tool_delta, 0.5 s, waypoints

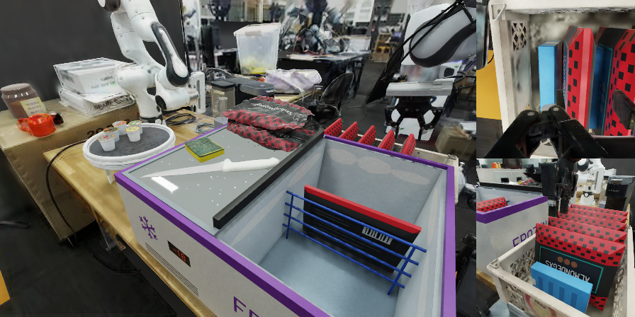R 527 309 656, 12 99 -11, -76 16 63, 54. Camera 553, -1 50 87, 100 1 0

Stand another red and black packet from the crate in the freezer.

R452501574501499499499
